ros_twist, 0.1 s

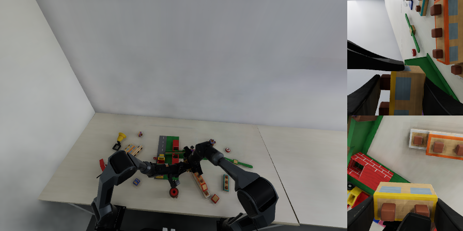R 263 -87 136, 7 21 -97, -82 -54 -18, 63. L 251 -87 122, 33 -93 -18, 7 21 -97, 42. Camera -93 -7 906, 69 4 -72, 10 -99 3

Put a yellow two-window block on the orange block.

right_twist: {linear: {x: -0.002, y: 0.006, z: 0.004}, angular: {x: 0.00, y: 0.00, z: 0.00}}
right_gripper: {position: 0.022}
left_twist: {linear: {x: -0.003, y: 0.000, z: -0.016}, angular: {x: 0.04, y: -0.01, z: -0.04}}
left_gripper: {position: 0.056}
